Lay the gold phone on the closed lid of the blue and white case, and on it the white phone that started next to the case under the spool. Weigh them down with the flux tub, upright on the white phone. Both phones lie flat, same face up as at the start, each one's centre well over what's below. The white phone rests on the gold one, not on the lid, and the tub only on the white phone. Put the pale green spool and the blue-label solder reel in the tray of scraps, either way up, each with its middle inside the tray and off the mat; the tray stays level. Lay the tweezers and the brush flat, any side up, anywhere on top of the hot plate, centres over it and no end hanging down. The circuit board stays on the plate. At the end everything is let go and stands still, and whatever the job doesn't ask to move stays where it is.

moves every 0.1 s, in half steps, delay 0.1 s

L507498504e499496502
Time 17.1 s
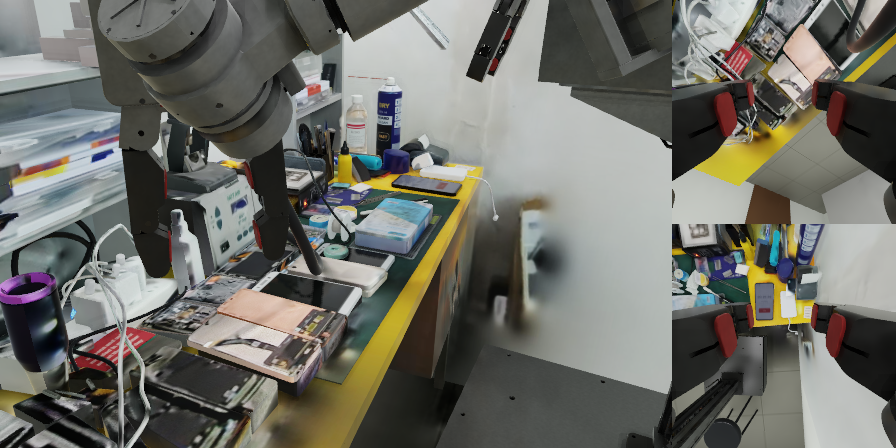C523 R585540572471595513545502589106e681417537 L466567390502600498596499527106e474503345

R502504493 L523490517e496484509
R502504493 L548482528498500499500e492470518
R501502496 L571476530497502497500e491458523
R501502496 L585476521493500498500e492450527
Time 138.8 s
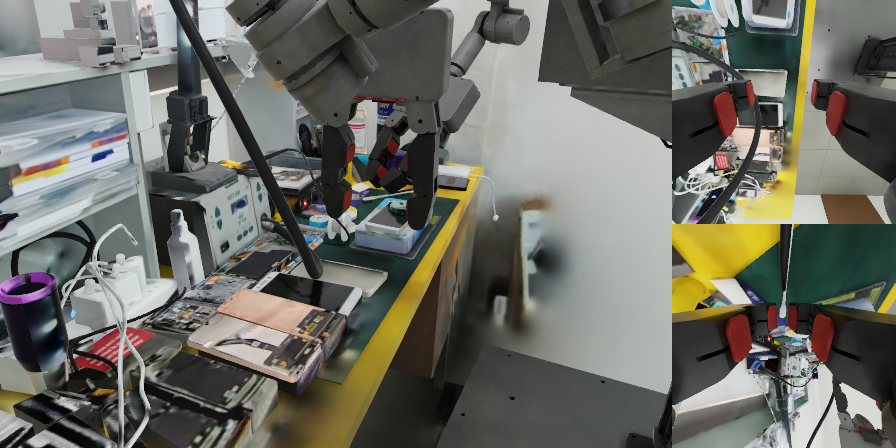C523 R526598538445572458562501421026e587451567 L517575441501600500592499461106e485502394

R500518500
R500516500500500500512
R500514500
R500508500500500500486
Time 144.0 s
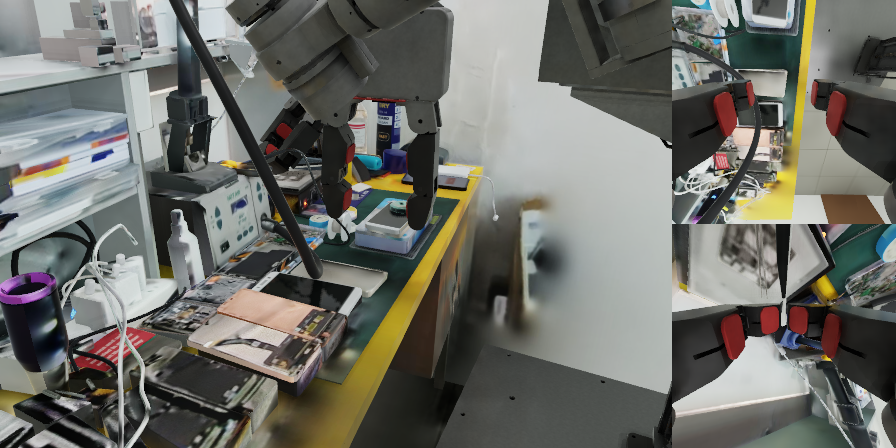C523 R462585526438574475538500407002e575453534 L517575441501600500592499461106e485502394

R501516504
R501508506502500500524
R502498500500500500524
R502492500500500500523e508490523
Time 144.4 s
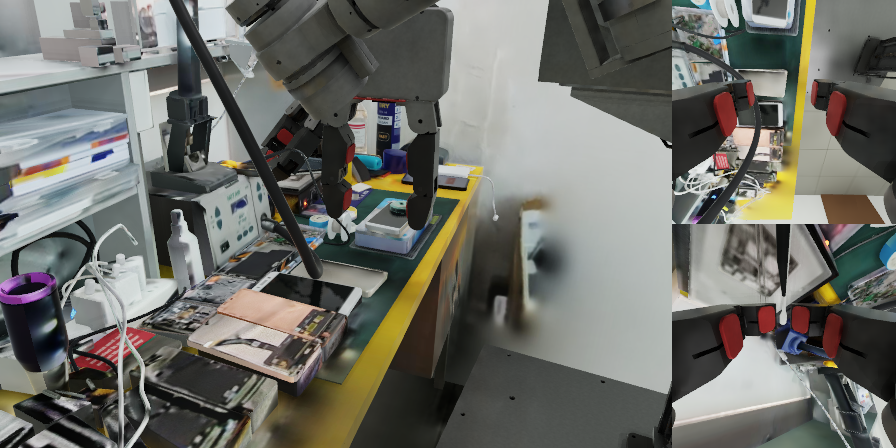C523 R463588527438574476537501407017e575453539 L517575441501600500592499461106e485502394

R502490500e509488529
R502480501
R505472503
R507460502500500500507
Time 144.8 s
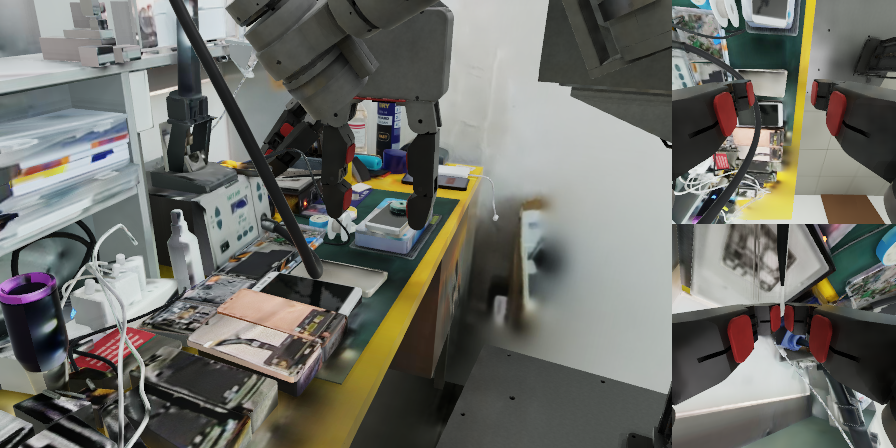C523 R463584527438574476537501407018e577450542 L517575441501600500592499461106e485502394

R509450502500500500509
R509456502500500502540e524466515
R507464502500500502540e521472518
R505474503500500500540
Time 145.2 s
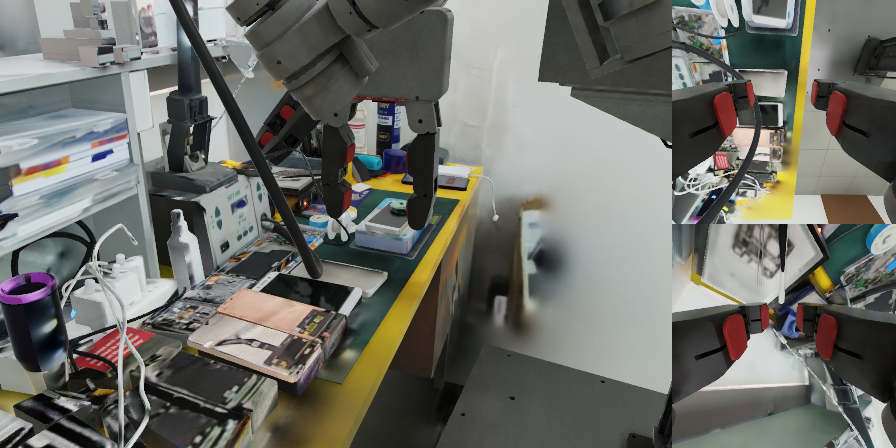C523 R465575527437574476537501407064e581444543 L517575441501600500592499461106e485502394

R502484501500500500540
R502492500500500500518
hold
hold
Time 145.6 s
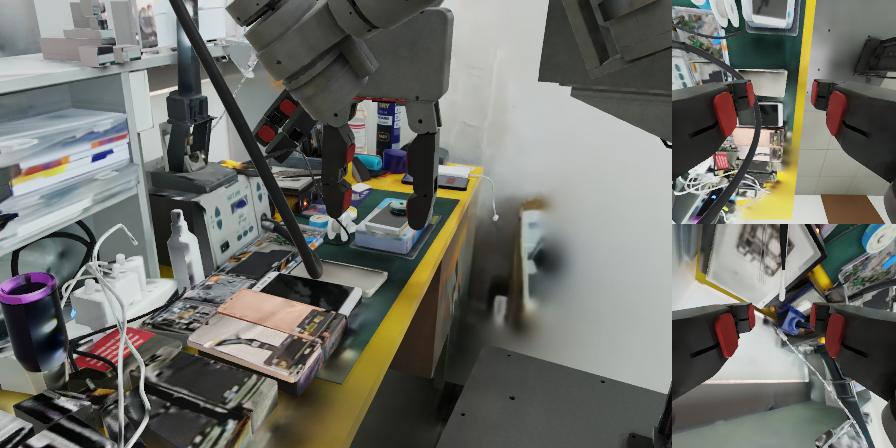C523 R465572528437574476537501407106e583441544 L517575441501600500592499461106e485502394

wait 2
R495498495500496500500e498504500
R485496481499488504500e491514504
R477494462500476508500e483528508
R476494444500466510500e478540510
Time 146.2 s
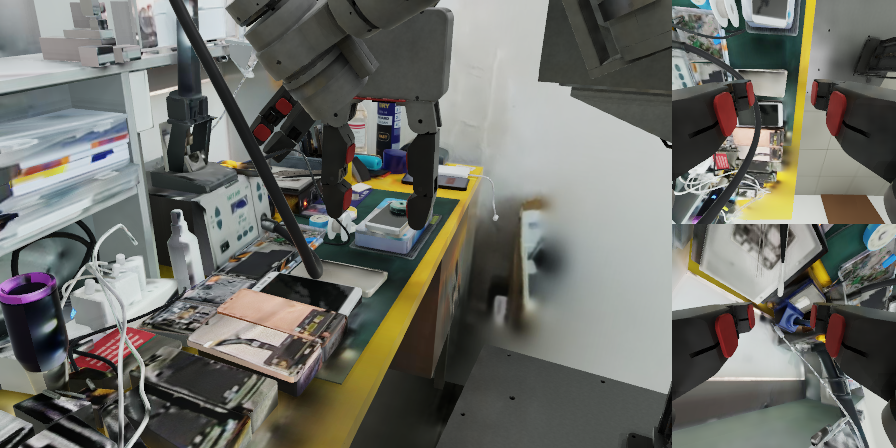C523 R463571525437573472543502410106e582444544 L517575441501600500592499461106e485502394

R491504430500456508500e474550510
R514514421499450506500e472560513
R545530421500446502500e474562512
R570540425504444499500e476564510
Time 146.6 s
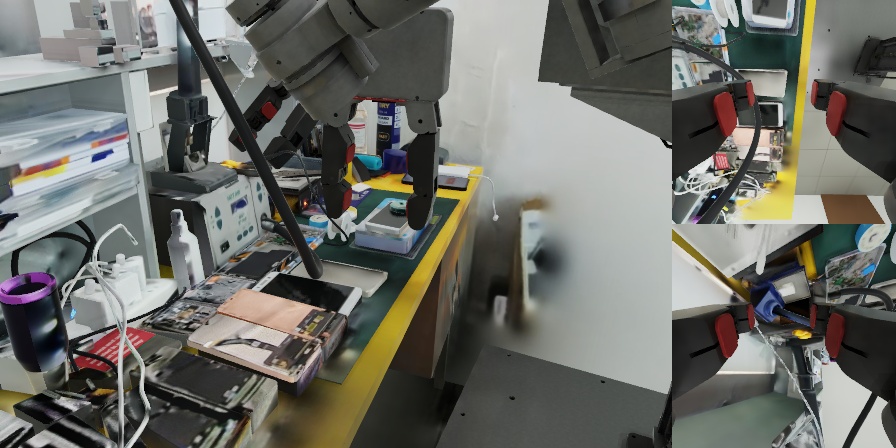C523 R463572511445569452569505428106e576454547 L517575441501600500592499461106e485502394

R593550434505446495500e479562507
R604554452504450491500e483558506
R599546468504458491500e487552507
R585538477502468491500e492536502
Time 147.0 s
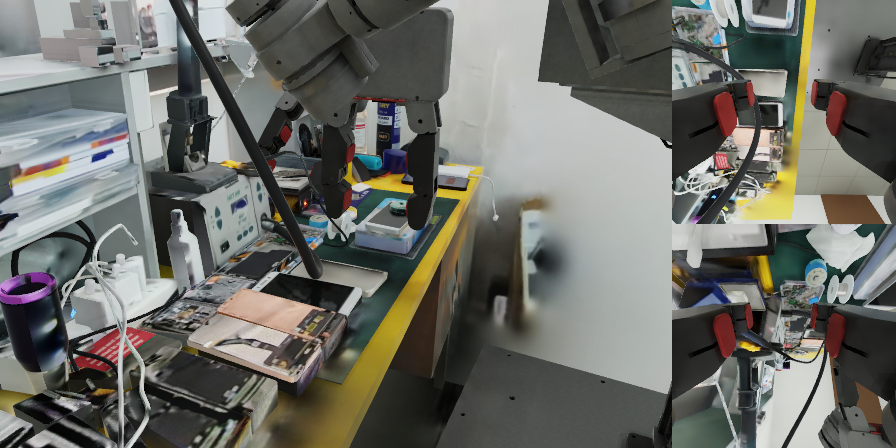C523 R482582499470573438591504460106e572466549 L517575441501600500592499461106e485502394

R553524489502482493500e496524501
R522510497501494498500e498506500
R504502501
hold
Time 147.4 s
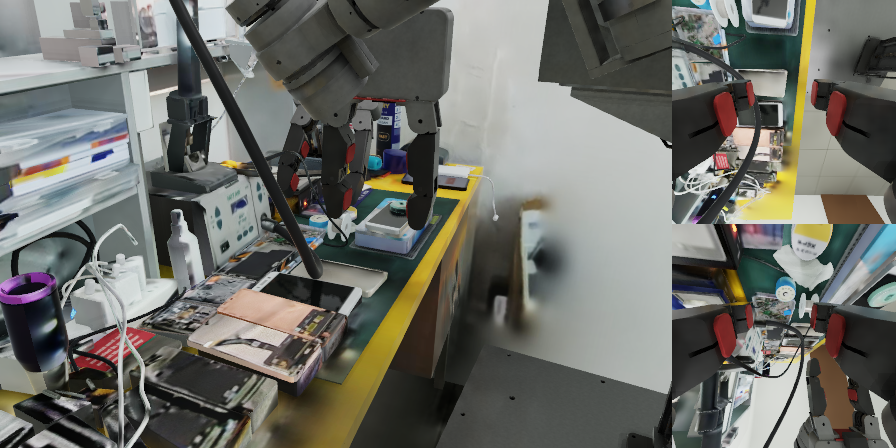C523 R492587497480575437596501471106e571471549 L517575441501600500592499461106e485502394

hold
hold
R500502498500498500460
R498504499500498500460
R500506498500500498460
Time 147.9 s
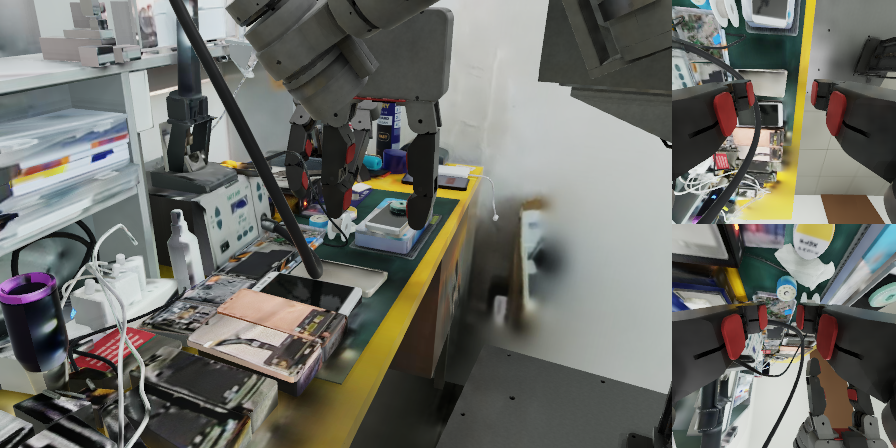C523 R491587497480575437596501471064e571471549 L517575441501600500592499461106e485502394

R499510496500500498460
R497514495500500500471
R496516493500500500475
R496520493
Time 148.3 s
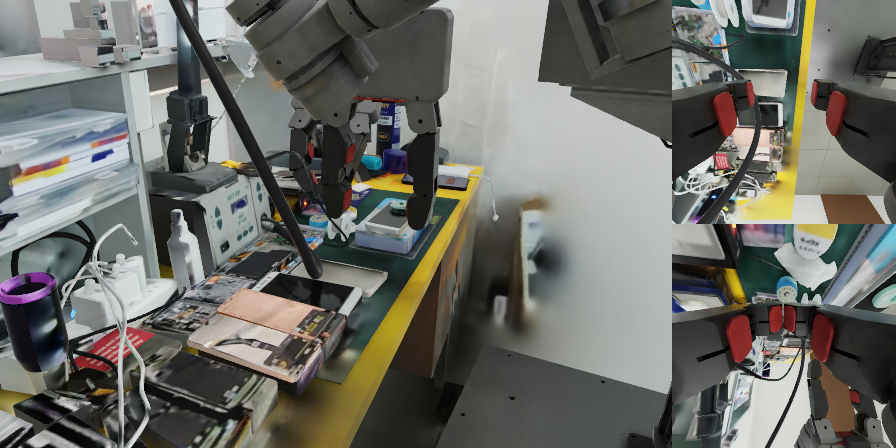C523 R491589496481575436596500471003e571474549 L517575441501600500592499461106e485502394

R496522493
R497522495
R500522498
R500522500
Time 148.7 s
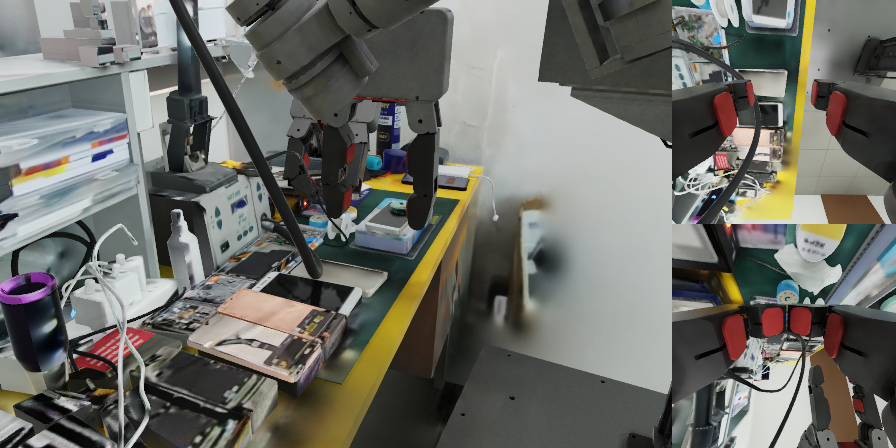C523 R490594495481575436596500471001e570478549 L517575441501600500592499461106e485502394

R500522500
R500522500
R500522500
R491514504506504499500
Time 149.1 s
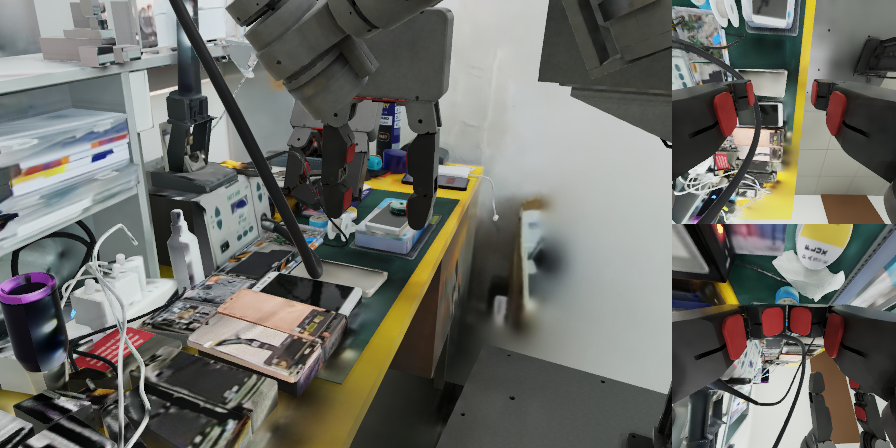C523 R490598495481575436596500472001e570481548 L517575441501600500592499461106e485502394

R483506508509508496500
R479504513514510497500
R480504511513510495500e497474480
R476502512514510497500
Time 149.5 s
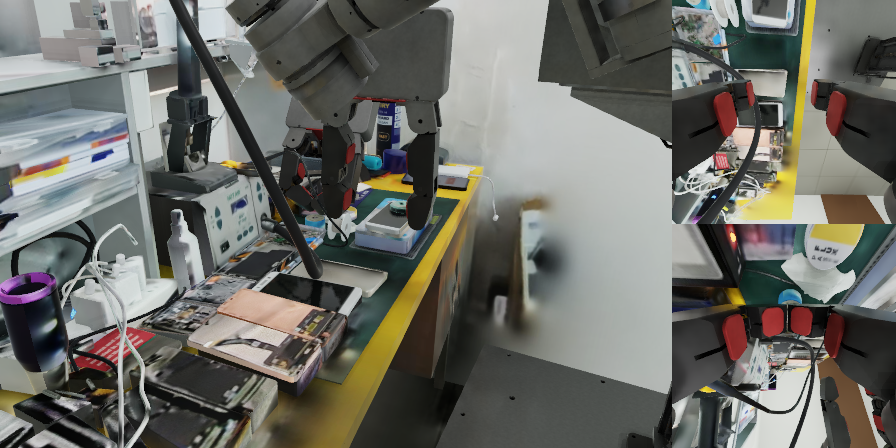C523 R486599496479579443594500465001e569479545 L517575441501600500592499461106e485502394

R476502512514510497500
R487500505508504498500
R496484501
R500468500
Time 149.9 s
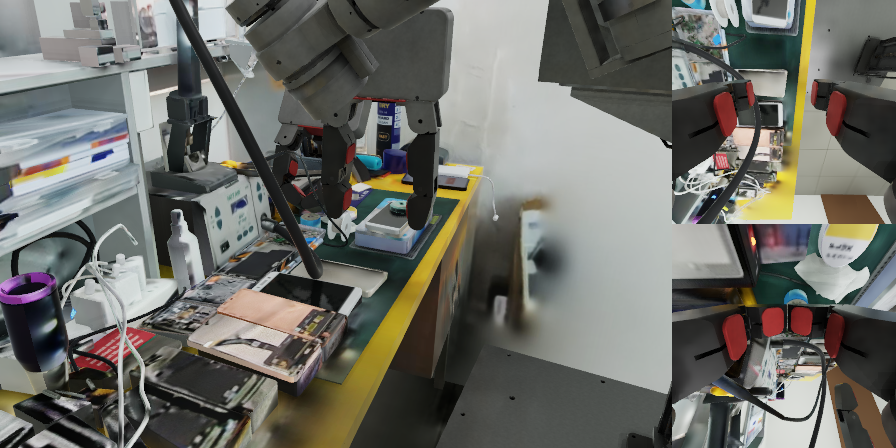C523 R483599498477584450592501460001e569476542 L517575441501600500592499461106e485502394

R510464506
R520464514
R515472511500500500540
R508480506500500500540
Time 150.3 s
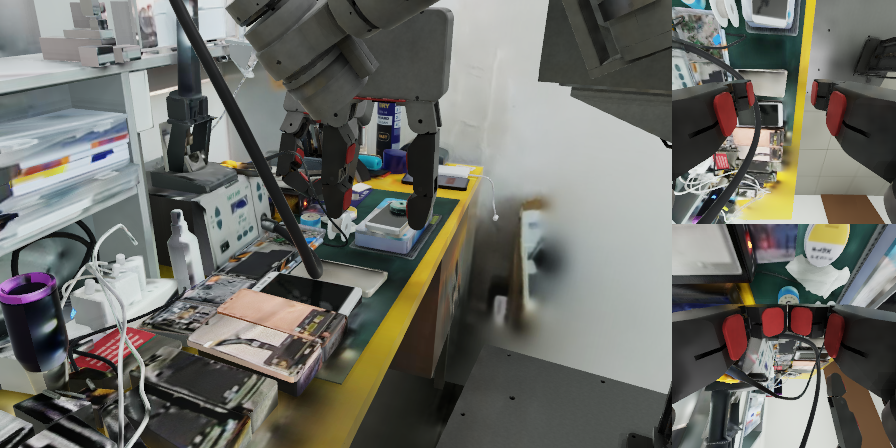C523 R486592500478584450592500461003e570469542 L517575441501600500592499461106e485502394

R503486503500500500540e505482513
R500490500500500500540e503488514
R499496502502500500540
R500500500500500500531
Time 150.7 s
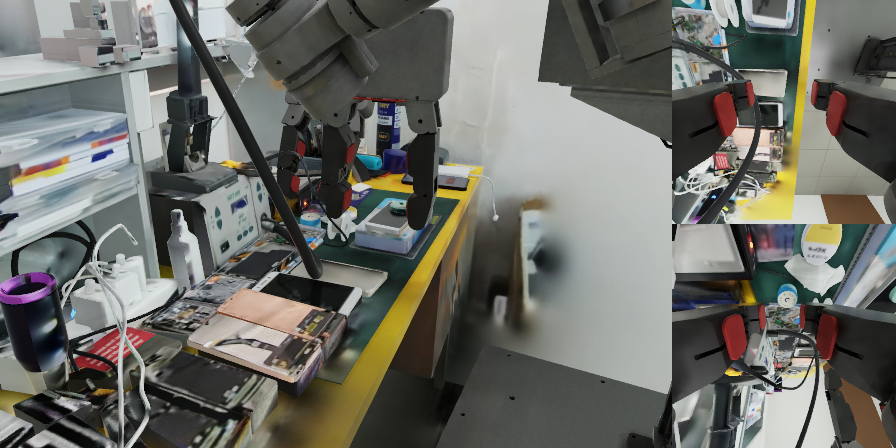C523 R487590500478584450592500460080e571465543 L517575441501600500592499461106e485502394

R500500500500500500520
R498500500500500500506
hold
hold
